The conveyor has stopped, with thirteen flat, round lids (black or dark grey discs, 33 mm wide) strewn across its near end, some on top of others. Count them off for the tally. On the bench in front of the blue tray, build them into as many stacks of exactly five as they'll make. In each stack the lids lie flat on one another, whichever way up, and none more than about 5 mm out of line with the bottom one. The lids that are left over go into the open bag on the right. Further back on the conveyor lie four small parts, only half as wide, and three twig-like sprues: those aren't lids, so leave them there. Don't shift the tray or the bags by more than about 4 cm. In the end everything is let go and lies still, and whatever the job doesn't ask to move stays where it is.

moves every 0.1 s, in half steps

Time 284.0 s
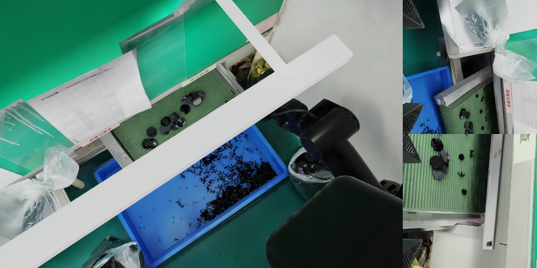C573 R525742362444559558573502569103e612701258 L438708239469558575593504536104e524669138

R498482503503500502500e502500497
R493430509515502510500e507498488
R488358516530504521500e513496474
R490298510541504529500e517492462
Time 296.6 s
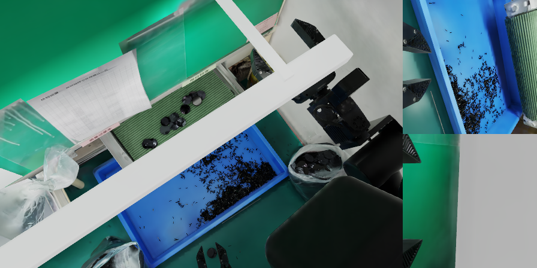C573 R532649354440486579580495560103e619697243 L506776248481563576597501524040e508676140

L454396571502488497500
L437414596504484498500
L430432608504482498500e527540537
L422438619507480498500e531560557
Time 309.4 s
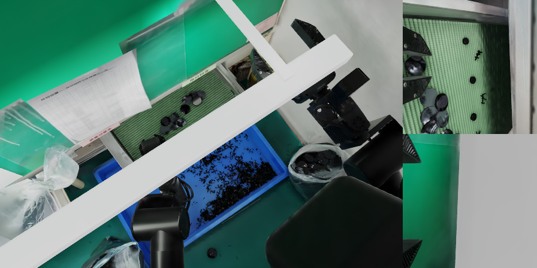C573 R532649354440486579580495560103e619697243 L461755326466561571590500543032e486702196

L502504497
L502504497
L502502497
L501502498
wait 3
L502494497
L502486494
L506464489
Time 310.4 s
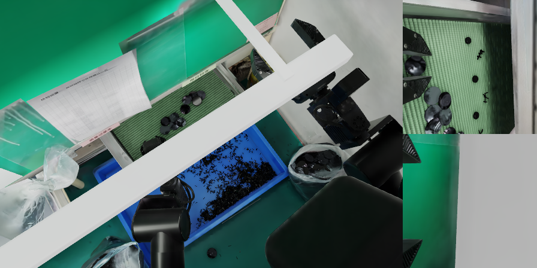C573 R532649354440486579580495560103e619697243 L462755324467563570591501542032e486702194

L505442484
L523444454e495494448
L541464422504502501500e503488416
L561492396500506500500
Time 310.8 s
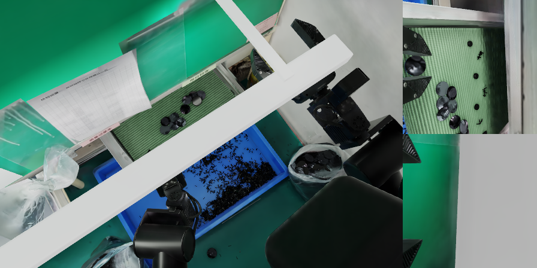C573 R532649354440486579580495560103e619697243 L468747312467562571591501542032e486700182

L569504383500508500500
L572518379500510500500
L574532377500512500500
L574544377498512499500
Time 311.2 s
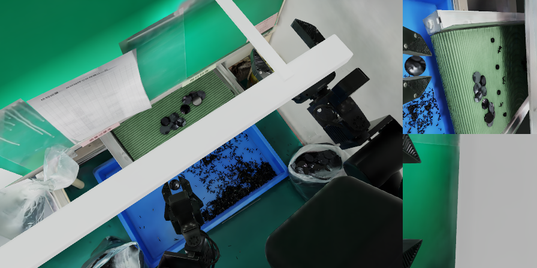C573 R532649354440486579580495560103e619697243 L482751289471561574594501535032e488691159

L572550379498512499500e518436405
L571552380498512499500e521438418
L572556376497510498500
L569558379497510498500
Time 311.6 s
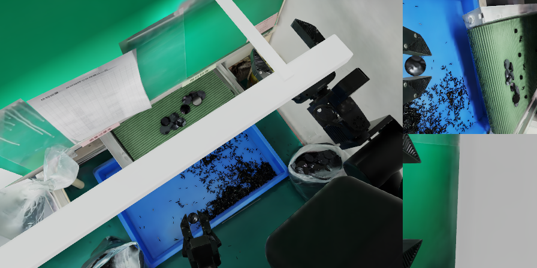C573 R532649354440486579580495560103e619697243 L496761266477560576596501528032e491680144

L569560383498510499500
L559578399498508499500
L554598412498506499500e551508500
L533602445e561532520
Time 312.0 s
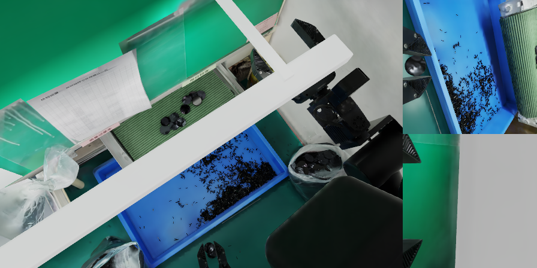C573 R532649354440486579580495560103e619697243 L507778246483561577598500522032e496677141

L519600469
L501576498
L497556513
L494532518
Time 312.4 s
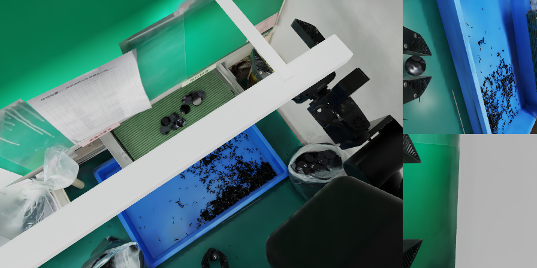C573 R532649354440486579580495560103e619697243 L509794241482562576597500522032e503685148

L495516516
L496502515
L498496516
L498492516
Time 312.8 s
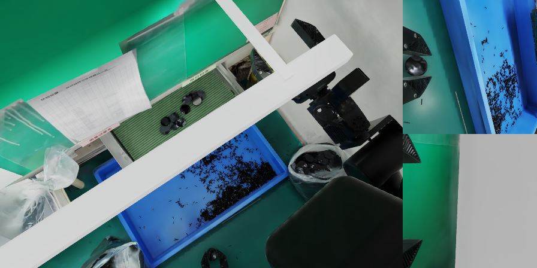C573 R532649354440486579580495560103e619697243 L509796241482562576597501523032e504686150

L498492516
L499492514
L499492514
L497494510
L498496506
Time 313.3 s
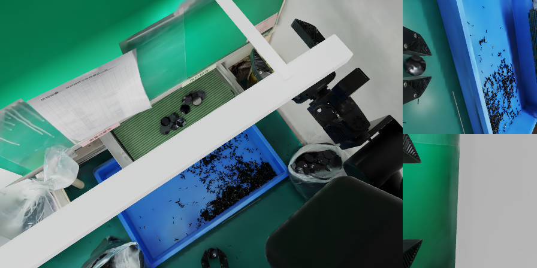C573 R532649354440486579580495560103e619697243 L509795243482561577597500523032e504687150

L499496504
hold
hold
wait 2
L497506500
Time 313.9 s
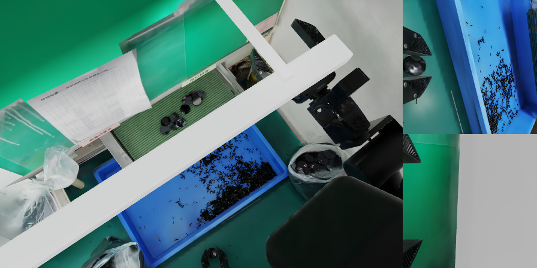C573 R532649354440486579580495560103e619697243 L509795243482561577597500523032e504687150

L497512500
L498512499
L500508497
L501506498500500500514
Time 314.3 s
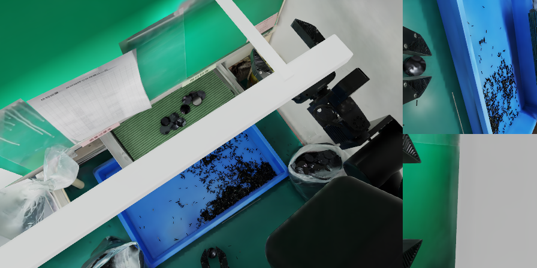C573 R532649354440486579580495560103e619697243 L509796243482561577597500523032e505688151

L501504498497500500510
L501502498498500499507
hold
L501502493
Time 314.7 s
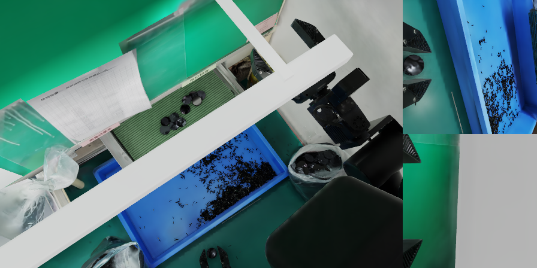C573 R532649354440486579580495560103e619697243 L509796244482561577597500523040e505688151

L499502494
hold
L500490500
L500476503
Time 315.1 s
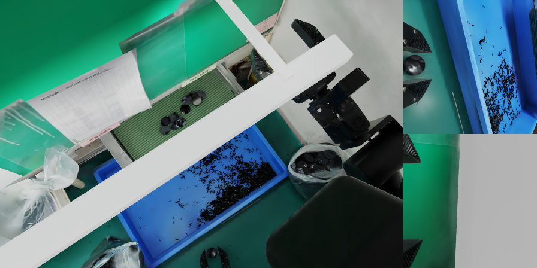C573 R532649354440486579580495560103e619697243 L509795244482561577597500523040e504686150

L498448503
L496428502
L493404515
L489392527
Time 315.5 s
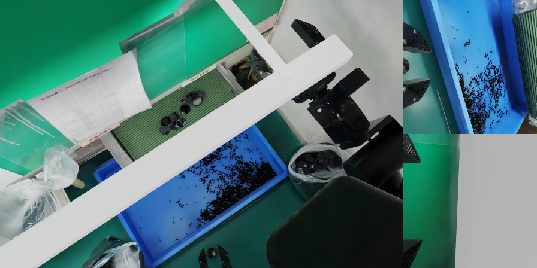C573 R532649354440486579580495560103e619697243 L508780246482562576597500523040e500680143

L476392560502498497500e482464471
L469404582503496492500e493486489
L458420605506494492500
L454434617507494491500
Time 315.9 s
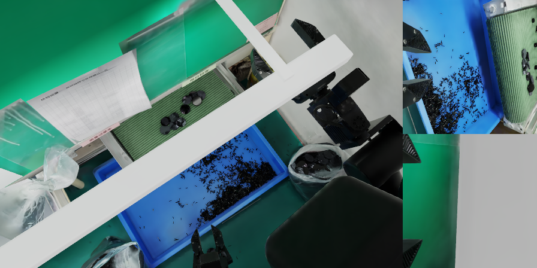C573 R532649354440486579580495560103e619697243 L502764262483563576597495525040e497678142

L447438629509490489500
L443438634509490489500
L445438635509490489500
L442438635510490490500e521568590
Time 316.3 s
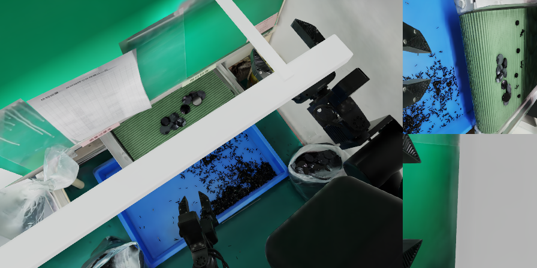C573 R532649354440486579580495560103e619697243 L493755285485563576594485531040e497689155

L443444638510492490500e520566604
L444450636509490489500
L440464638508492493500
L441472640508494496500
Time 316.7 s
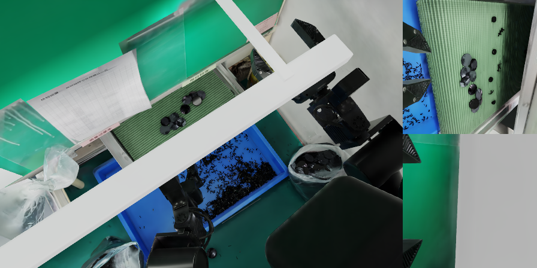C573 R532649354440486579580495560103e619697243 L483750310485561578591478535040e498700176

L450484626506496499500
L458488612e456512605
L471492579e453502573
L475492554
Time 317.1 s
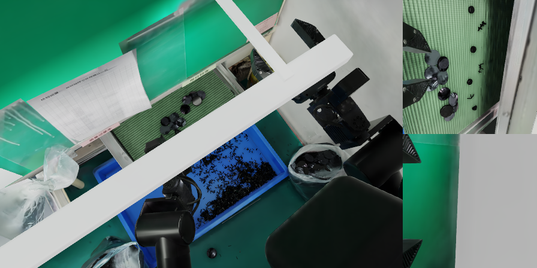C573 R532649354440486579580495560103e619697243 L476749329484560578590477536040e492703194

L487496526
L499496512
L502496507
L502498504
L502496504
L502498504
L502498504
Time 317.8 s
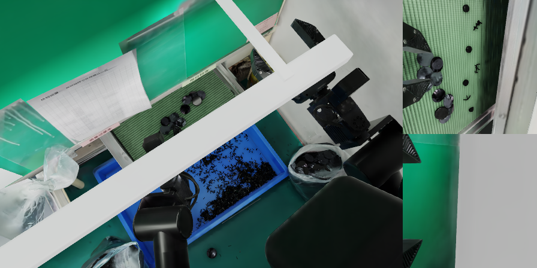C573 R532649354440486579580495560103e619697243 L475749331484560578591477536040e491703197

hold
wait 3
L495500509
L492502519
L486504534
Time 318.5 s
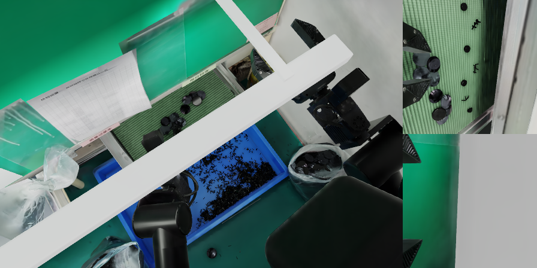C573 R532649354440486579580495560103e619697243 L474749334484560578591477536040e490703199

L481504546e464492543
L484508543e458490541
L478516534
L487520520
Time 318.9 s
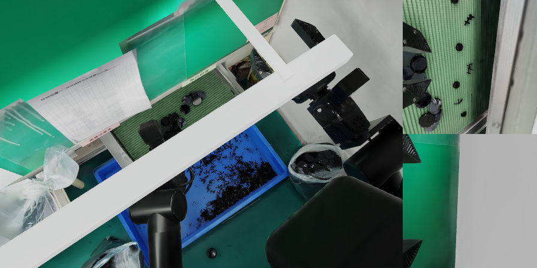C573 R532649354440486579580495560103e619697243 L471752341484560579591477536040e485701206

L492516514
L498510509e478494508
L499506504e473492505
L493504499499502502485
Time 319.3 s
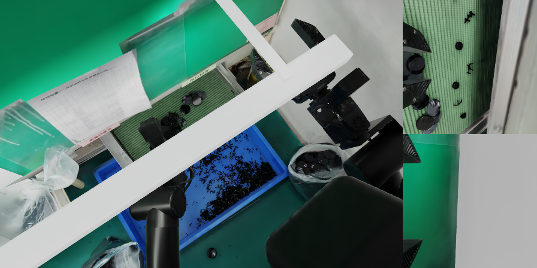C573 R532649354440486579580495560103e619697243 L471753343485560579591476535039e483700208

L494504498499500502485
L494502498500500500488
L497502498500500500495
L497504498
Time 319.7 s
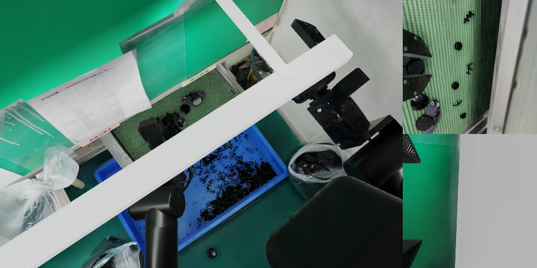C573 R532649354440486579580495560103e619697243 L471753343485559579591477535026e482700208

L497504498
L497502498
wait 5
L501500498498500499512
L501500498498500499512
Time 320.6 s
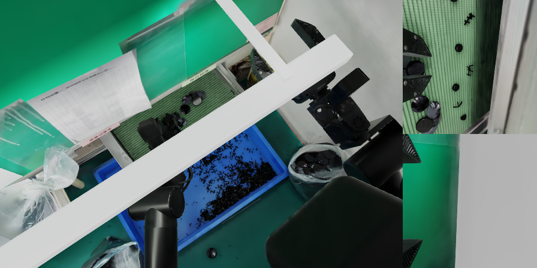C573 R532649354440486579580495560103e619697243 L470754343485560578591477536031e482700208

L502500501500500500509
hold
hold
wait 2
L502488497500500500506
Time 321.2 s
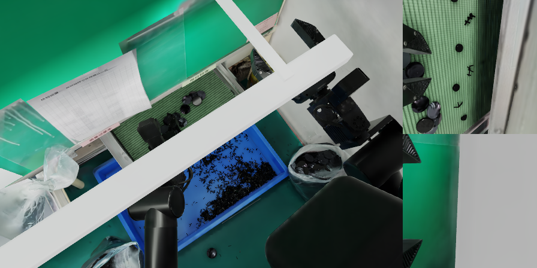C573 R532649354440486579580495560103e619697243 L471754343485560578591477536037e482700208

L503478492500500500506
L506470477
L508470461
L508482463e483498464
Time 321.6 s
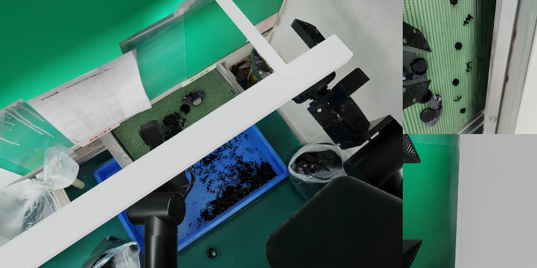C573 R532649354440486579580495560103e619697243 L473748338485560579590476536042e481701204

L505492474e480496474
L500498487
L501498496
L500500497
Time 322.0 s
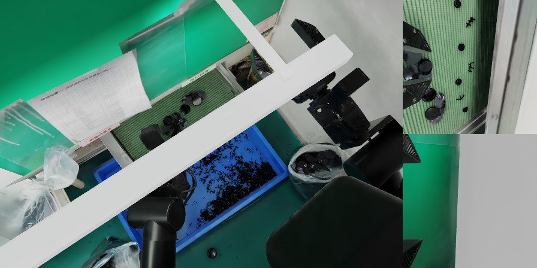C573 R532649354440486579580495560103e619697243 L473747336485560578591477535042e480700201

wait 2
L499500502499496502495
L500502503499492502495
L507502508499486502500
L507506508498478503500
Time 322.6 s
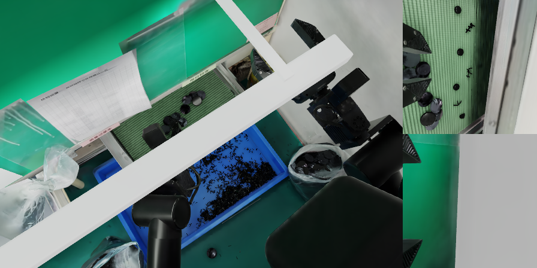C573 R532649354440486579580495560103e619697243 L472747336476560576588480544038e483701203

L511506511496472505500
L513508513495468503500e539504538
L514508514496468502500e533500546
L509504515495468506500
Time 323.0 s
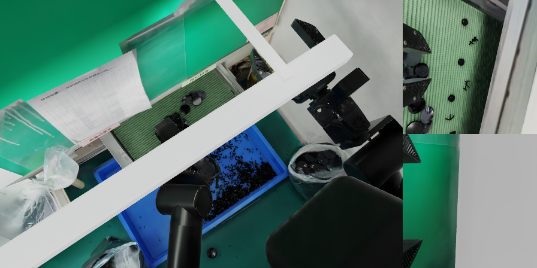C573 R532649354440486579580495560103e619697243 L472749338456562565575485564038e491702210

L508504516495466506500
L512506517496466505500
L509510517498476503500e500486556
L505508519499488502500
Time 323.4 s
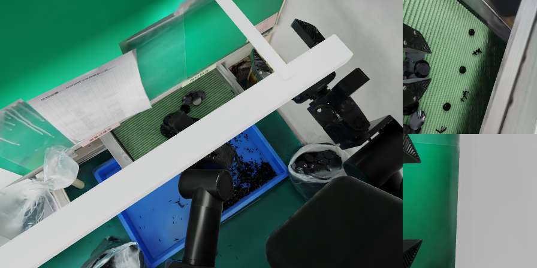C573 R532649354440486579580495560103e619697243 L474752340442562553560489579038e497700220

L492506517
L495510513
L498510509e474490517
L498504506e470490515
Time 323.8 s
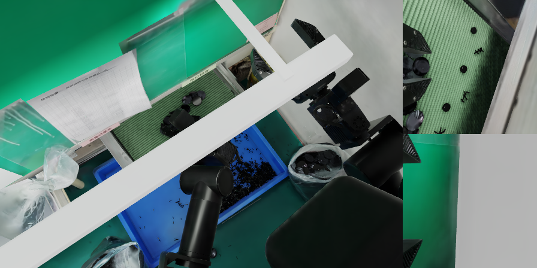C573 R532649354440486579580495560103e619697243 L474754341442562552559489580038e494699224

L491498505499502504487
L493498502500500503487
L497500500499500502491
hold
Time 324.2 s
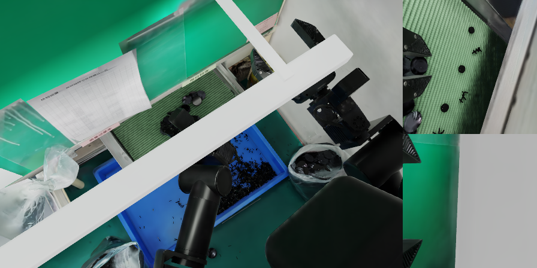C573 R532649354440486579580495560103e619697243 L473754342441562552560490580029e492698225

hold
hold
L497500500500500500506
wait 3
L500500500500500500514
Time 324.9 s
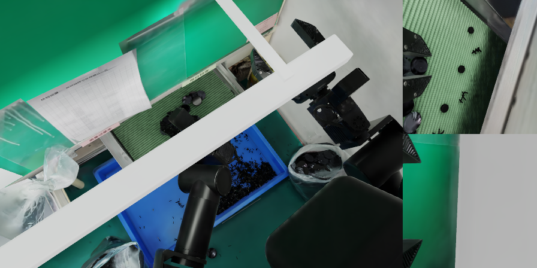C573 R532649354440486579580495560103e619697243 L473754342441562552560490580030e492698225

L500500500500500500509
L500500500500500500505
hold
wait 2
L504490498500500500505
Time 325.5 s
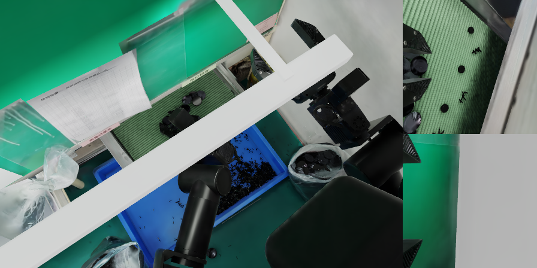C573 R532649354440486579580495560103e619697243 L473753342441562552560490580038e492698225

L507478495500500500505
L521470486
L534470476e482504484
L533482478e481502488
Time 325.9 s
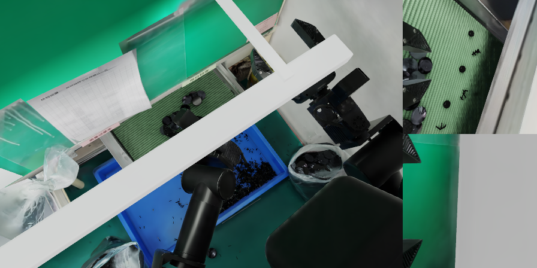C573 R532649354440486579580495560103e619697243 L477748338441562551559490580042e490699223

L519486489
L508492496
L507498498
L502500497
